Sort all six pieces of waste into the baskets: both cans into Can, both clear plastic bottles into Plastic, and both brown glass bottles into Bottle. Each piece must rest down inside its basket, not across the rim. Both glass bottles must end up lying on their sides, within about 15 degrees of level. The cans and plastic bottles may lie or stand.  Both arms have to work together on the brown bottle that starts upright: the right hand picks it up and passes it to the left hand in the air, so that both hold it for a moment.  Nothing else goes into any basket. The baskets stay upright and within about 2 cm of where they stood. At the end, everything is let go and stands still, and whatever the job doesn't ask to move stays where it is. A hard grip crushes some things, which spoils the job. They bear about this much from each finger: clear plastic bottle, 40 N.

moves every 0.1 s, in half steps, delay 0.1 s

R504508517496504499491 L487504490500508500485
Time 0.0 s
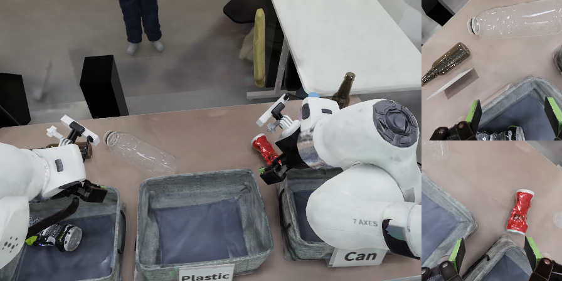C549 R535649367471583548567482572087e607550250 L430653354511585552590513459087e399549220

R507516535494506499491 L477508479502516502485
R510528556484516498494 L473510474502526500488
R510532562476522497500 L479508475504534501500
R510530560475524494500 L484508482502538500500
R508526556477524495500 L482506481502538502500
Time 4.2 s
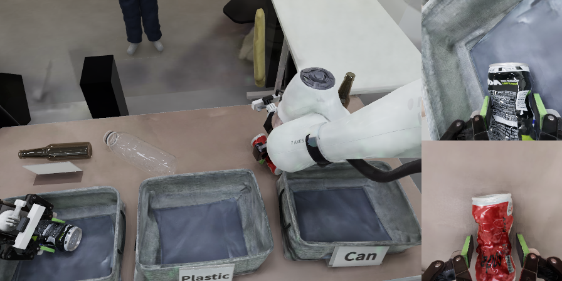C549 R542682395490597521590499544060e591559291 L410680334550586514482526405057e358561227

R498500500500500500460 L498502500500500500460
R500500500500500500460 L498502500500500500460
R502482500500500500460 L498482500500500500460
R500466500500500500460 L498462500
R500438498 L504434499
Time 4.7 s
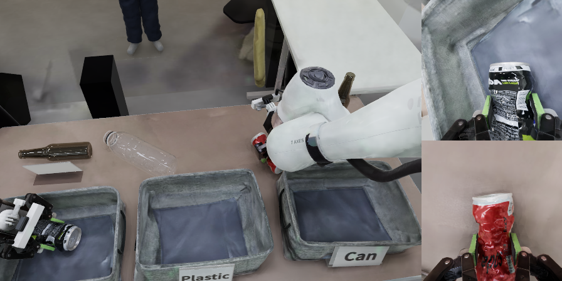C549 R542679395490597522590499544048e592558290 L409677334550585515482527405055e358561225

R501426496 L508424497
R499426496 L520426499
R499436496 L528434500
R498452498 L532448502
R500460498 L526458502
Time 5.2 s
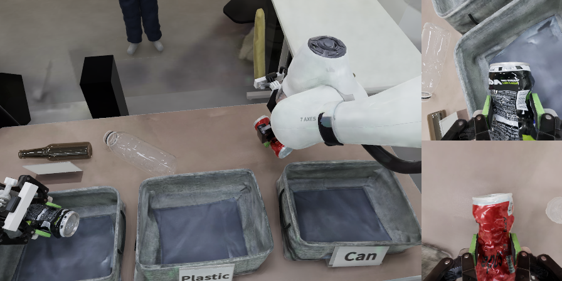C549 R542663395490597522590499544048e594555283 L414661335550585515482527405055e359561217

R500470498 L518472500
R500478498 L514478498
R500490498 L506488499
L502494498
hold
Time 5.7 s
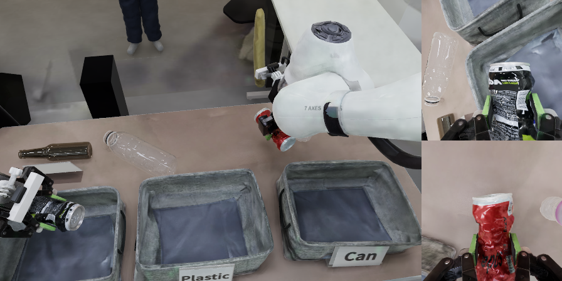C549 R542657395490597522590499544048e596553279 L418656335550586515482527405055e360561216

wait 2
R523494479500502498490
R548490462500504498490
R545490464
R541494467500508498490
R541500465500512498490
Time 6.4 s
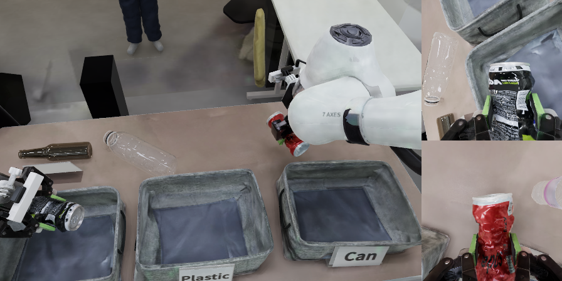C549 R549655389492597522591498542048e599552272 L418655335550586514482526405055e360561215

R554496459501514496490
R557490455503516496490
R554494457503516496490
R552498461501516494490
R552494461503516494490
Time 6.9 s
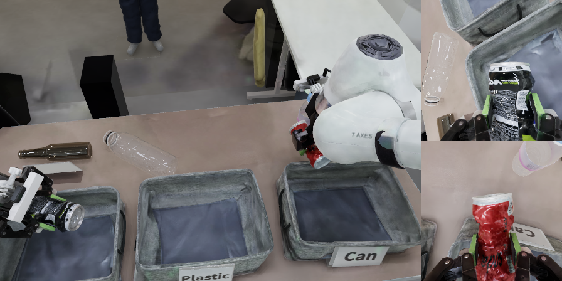C549 R563654379497597523596496529048e604550260 L418655335550586514482526405055e360561215

R552494459501518494490
R554496459501516496490
R554494459501516496490
R554496457503516496490
R552498457503516494490
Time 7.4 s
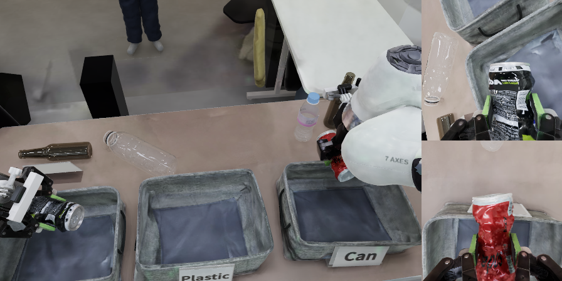C549 R576653369504597523599492514048e607550247 L418655335550586514482526405055e360561215

R552506457503516494490 L506490501
R552514459501518494490 L512480502
R545516468501514496490 L514480502
R536524475501512496490 L534484505498498500490
R532532476501514496490 L557484508
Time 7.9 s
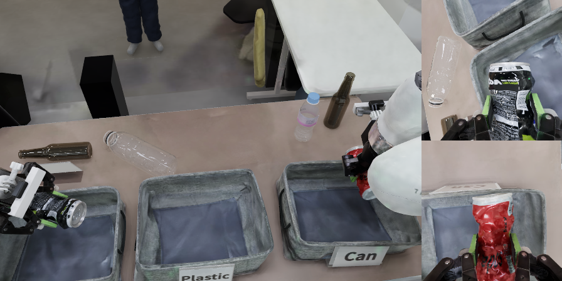C549 R589655358511597523599489500048e608553235 L421652335550585514482526405055e360561215

R531538478503514496490 L565484511
R522540485505510497490 L563494515502496502490
R518548488503510496490 L561498512502492500490
R516554490500510498490 L569500512500492500490
R510554497500506498490 L569502512500494500490
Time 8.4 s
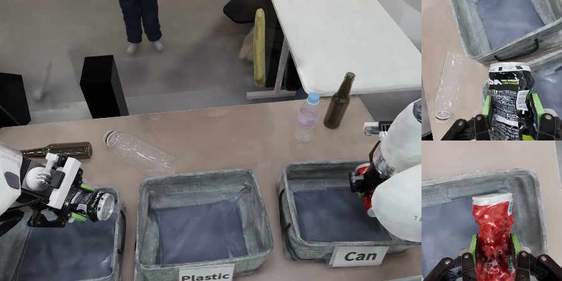C549 R596668353516596521598486488048e606553236 L439649337549585516486526404055e365558222

R504552501 L567500513500492500490
R502552500502502498490 L567500511500490500490
R502542502 L569502512500490500490
R502528502 L569502516502490500490
R498522502 L567502515502490500490
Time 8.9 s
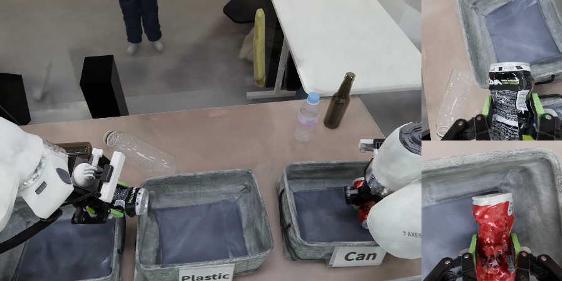C549 R597679353517596521598486487048e603551244 L457649340548585520494526404055e374553229

R500516502500500500520 L567502513500490502490
R500510502500500500520 L569502514500490502490
R499502504502500500520 L567500513502490500490
R500500502502500500513 L567502511502490500490
L567502511500490500490
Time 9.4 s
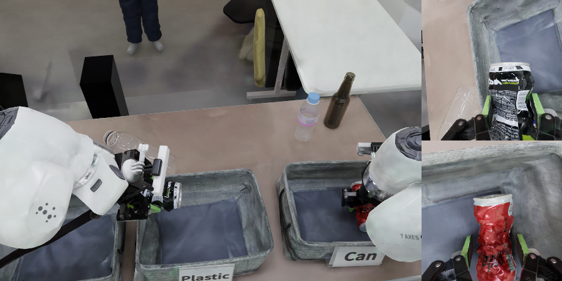C549 R596681353517596521598486487067e603550246 L473649342546586524502526403055e386550235

L569502514500490500490
R496478499 L569502516502490500490
R492456499 L567502513502490500490
R491442495 L567500513500492500490
R487448508498496500500 L569500514500490500490
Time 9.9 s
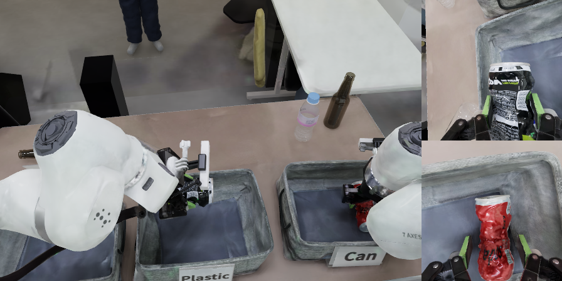C549 R596675353517596522598486486068e603551243 L490649345544586528510526404055e400549240

R484458528498494502500 L567500515500490500490
R483462538498494502500 L567500511502490500490
R482464544497484504500 L567502513502490500490
R477464549499476504500 L565502513502490502490
R476464555499472506500 L567502513500490502490
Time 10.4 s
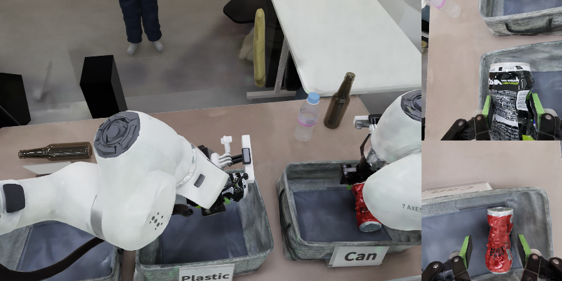C549 R592664361514596524599486496068e605551242 L508649347541585531519526405055e415551243

R478468558497470506500 L567500513500490502490
R478468558497470508500 L567500515502492500490
R478468559497470508500 L567500513502490500490
R476468557499470506500 L567500513502490500490
R478468558499470506500 L569500514502490502490
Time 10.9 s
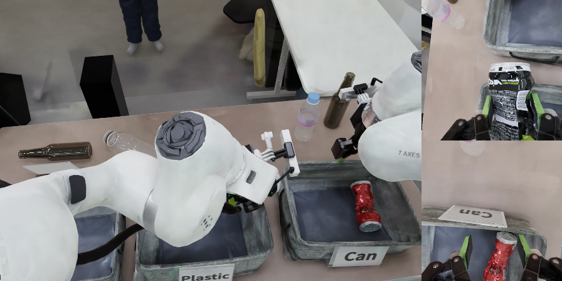C549 R586655376502597526597491524068e607550252 L525650350539585535527526407055e429555246

R478468558497468506500 L569500516500490502490
R478468558497468508500 L567500513500490502490
R476468559497470508500 L567500513502490502490
R478468558499470506500 L567500513502490500490
R478470556499470506500 L570504516502490500490
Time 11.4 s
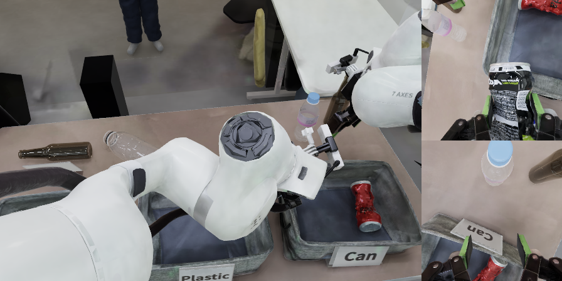C549 R580646392489596524585496553068e606550264 L545650352535586538536526410055e444563248

R478470556499472506500 L569506516502490502490
R481474550497474506500 L567506513500492502490
R484478542497482504500 L565514513502492502490
R485482534497486504500 L561526514502492500490
R488486529500490502500 L557530512502494500490
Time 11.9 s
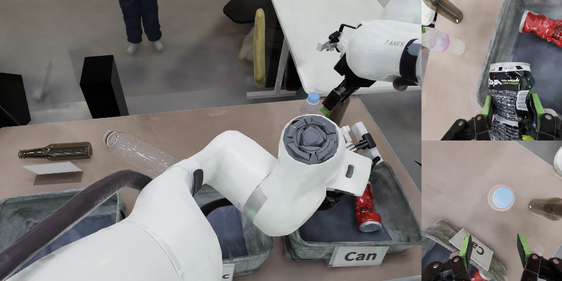C549 R576640404482596521573499569068e603552275 L561653355531586541543526414055e456574250

R489490523500494502500 L545534508500496500490
R491494519500496502500 L535536509500496500490
R492494515 L529548508
R494494515 L529556506502498500490
R494496513498498500500 L519550507
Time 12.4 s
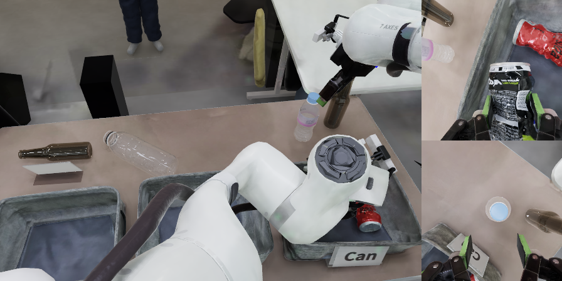C549 R574637409480596521571500571068e602553279 L570664356529586542546526415055e464584253

R494496513 L511540506
R494496513 L508532501500498498490
R494496513 L506528501
R495498507 L504524503
R495500503 L504520503
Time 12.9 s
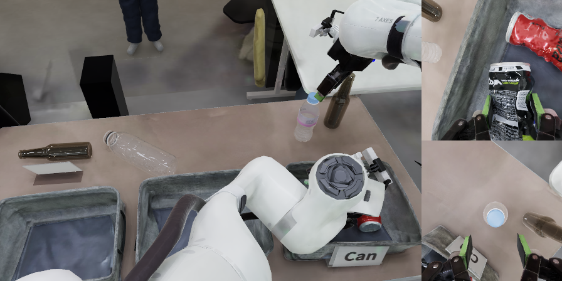C549 R573636412480596520570500571068e601554282 L572674356529586542548525416055e467590255

L502516502
L504514501
L502514500
L502514502
L502514502
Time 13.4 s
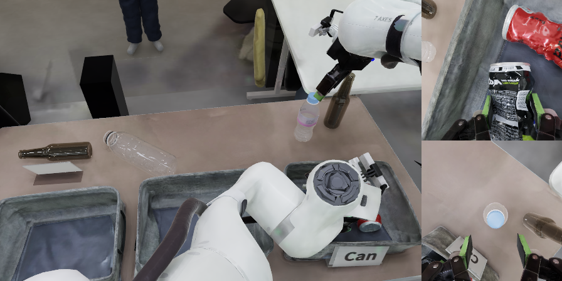C549 R573637412480596520570500572068e601554282 L572678356529586542548525416055e468591255

L502512502
L504510501502502500520
L502506500502502500520
L502504500502500500520
L502502502502500500513
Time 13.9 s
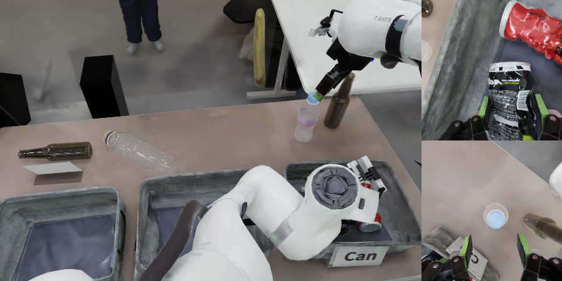C549 R573637412480596520570500571068e601554282 L572680356529586542547525416066e469592256

hold
hold
hold
hold
hold
hold
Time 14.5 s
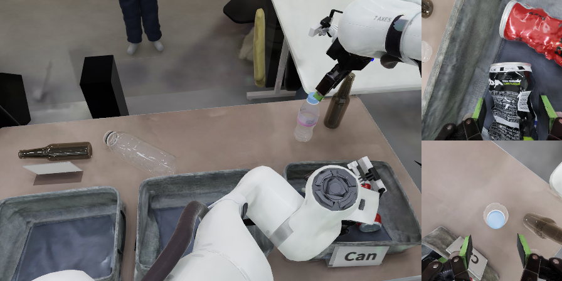C549 R573637412480596520570500571068e601554283 L572681357529586543547526416075e469592255

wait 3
R492502513 L499480492
R484506526 L498460486
R482522528 L495438477
R485534520 L489432476
R493526509 L490454484
R495526505 L486464488498502502500
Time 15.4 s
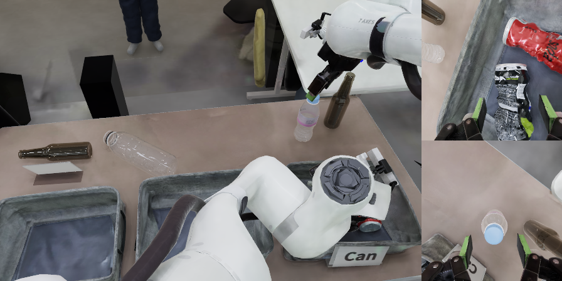C549 R570641417480596519570501571068e599556288 L572668353529585543547526416075e466585252

R498534502 L481464491498504502500
R497536504 L469452492498506502500
R497528504 L461454493497508504500
R498510502502498500460 L452468499497510504513
R500504500502498500460 L449474505497510504513
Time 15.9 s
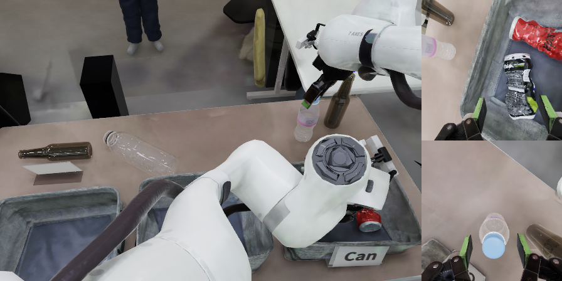C549 R569648418480596519570500572067e597558291 L565657352529586541543527414076e459577251

R500504500502500500460 L440480510495514503510
R500502498500500500460 L440484510495516503500
R500500498500500500460 L438494514495518503500
R500500500500500500465 L437496516495518503500
R500500500500500500467 L437498516495518503500
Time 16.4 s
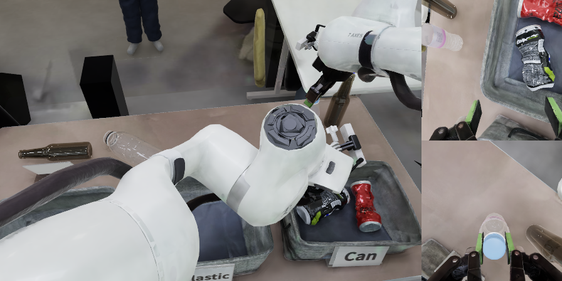C549 R569649418480596519569500572034e598557290 L550653356530588535531526408087e449568253

R500500500500500500467 L437498518495518503500
R500480500500500500467 L439500516495518505500
R500460500 L439500516495518505500
R499436494 L442498514495518503500
R495430489 L442498514494518503500
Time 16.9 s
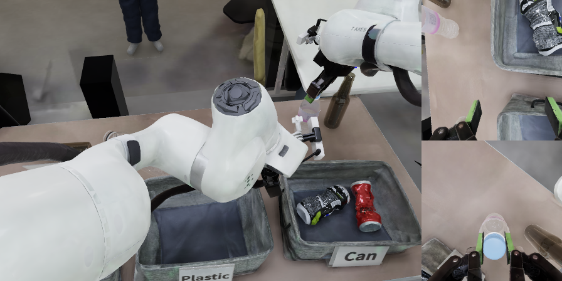C549 R569643418479596520569500572033e598557289 L533653362530591528515525404087e441564256

R497454494 L465500507496512501500
R489460488 L464498509496512501500
R482456481 L456498510498516502500
R477446475 L433498519495518503500
R482452473 L433496519495518503500
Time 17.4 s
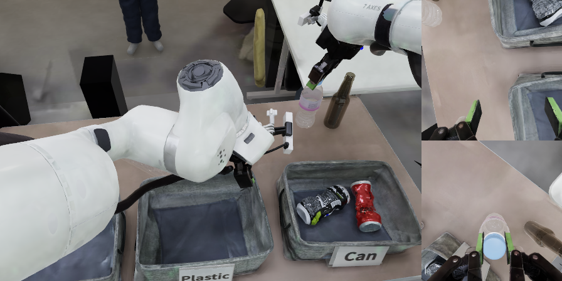C549 R565628414479596520569500572033e599555285 L517653368530593521500522402087e434562259

R490476486 L443498514495518505500
R491486493 L443500518495518503500
R495492495 L441498518495518503500
R501496496 L441496516495518503500
L441496516495518503500
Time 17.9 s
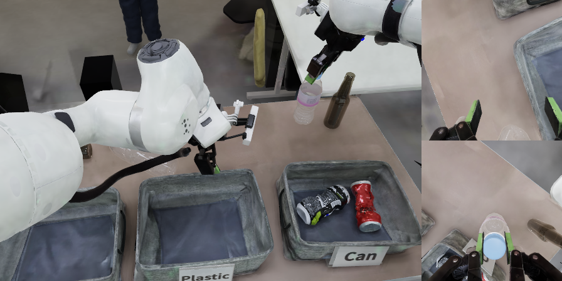C549 R563624412479596520569500572033e600554282 L503653373529595514485519403087e430561262

L441496518495520503500
L439498520495518503500
L443498520495518503500
L445498519495518503500
L443498520495518503500
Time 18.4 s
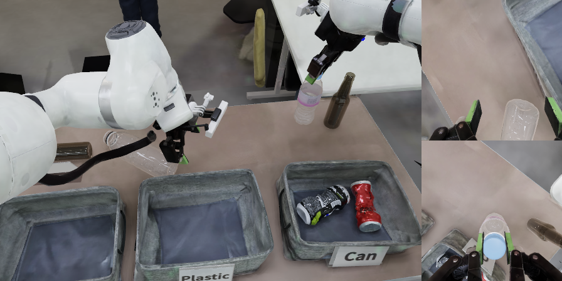C549 R563624411480596519569500572033e600554281 L486653378526596507469515406087e426562265

L441498520495518503500
L441498520495518505500
L438498522495518505500
L440500522497516504500
L443504520498512502500
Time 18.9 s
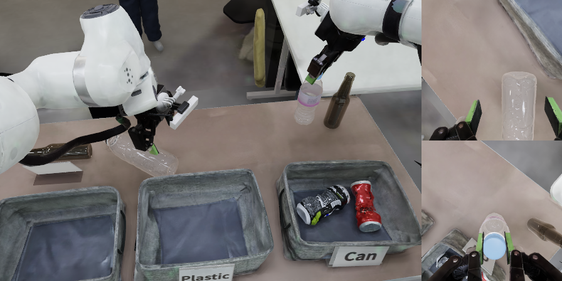C549 R563624411480596519569500572033e600554281 L469652384522598500455510411087e423564270

L447508519498512502500
L460510515498510502500
L466512513498506502500
L475514509
L479512509
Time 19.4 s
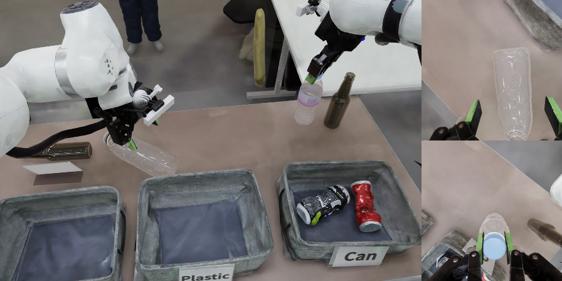C549 R563624411480596519569500572033e600554281 L456656389519598497448507415087e421566275

L483512506500504500500
L489512507
L494512503
L495510503
L496510501
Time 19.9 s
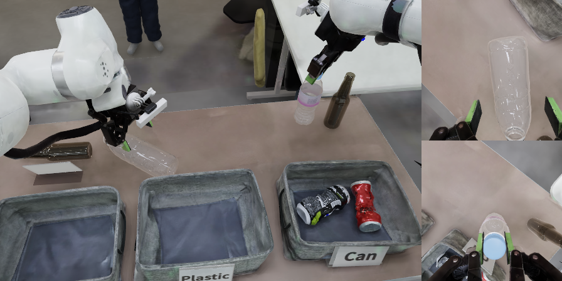C549 R563624411480596519569500572033e600554281 L453659390519598496447507415087e421567277

L496510501
L498512502
L500512502
L502506500
hold
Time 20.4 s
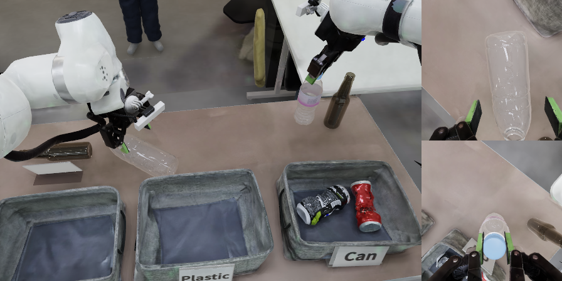C549 R563624411480596519569500572033e600554281 L451662391518598496447507415087e421568278

L502498498
L504498499
hold
hold
hold
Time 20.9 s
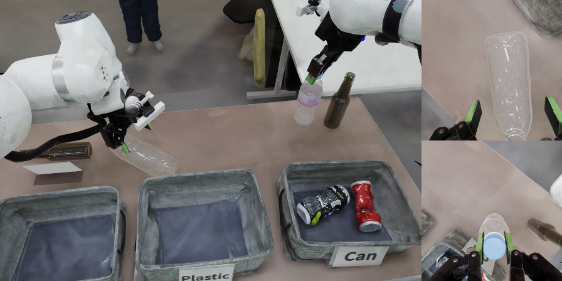C549 R563624411480596519569500572033e600554281 L452662391519598496447507415087e421568278

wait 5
L499518504
L499538508
L503560508
L507566507500498500500
L508556503
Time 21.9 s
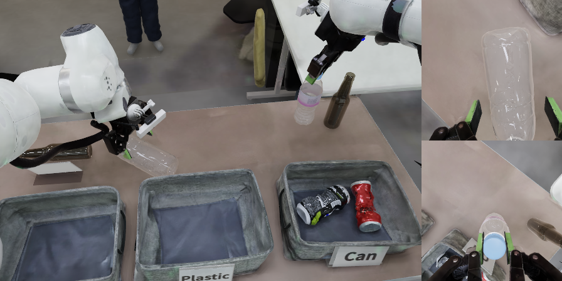C549 R563624411480596519569500572033e600554281 L452670391519598496447507415087e421571280

L503546505
L501532504
L504524503
L504514503502500500460
L502510502502500500460
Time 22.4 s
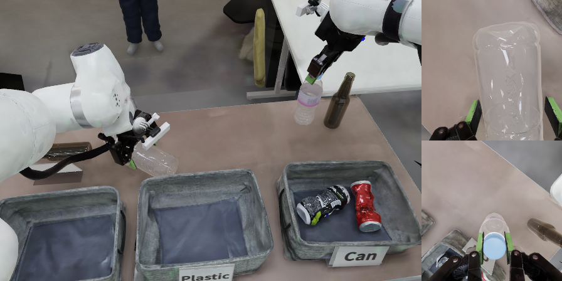C549 R563624411480596519569500572033e600554281 L453680392519598496448507415086e423574283

L500504502500500500460
L500502502500500500460
L500486500500500500460
L500468500500500500460
L500438498
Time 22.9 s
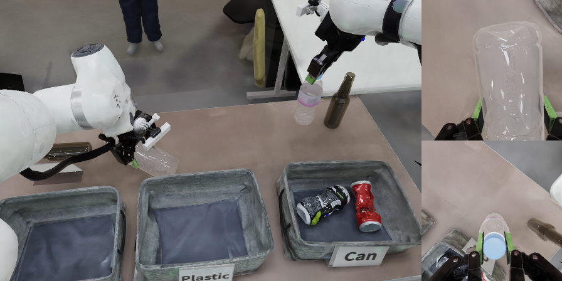C549 R563624411480596519569500572033e600554281 L453678392520598497448508415075e422572282

L501422496
L503426490
L508438487
L510454487
L510460487
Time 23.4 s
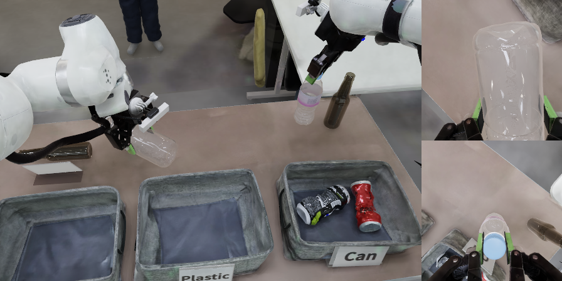C549 R563624411480596519569500572033e600554281 L455660390520598497448508415075e420568277

L505472491
L503480494
L500494498
hold
hold
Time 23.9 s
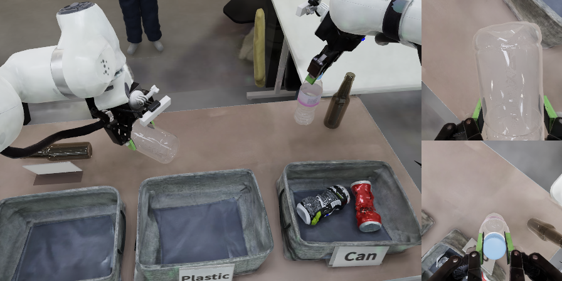C549 R563624411480596519569500572033e600554281 L456656388520598496448508415075e420566275

hold
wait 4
L507486495
L514474488
L528466472500496500490
L538470461502492500490
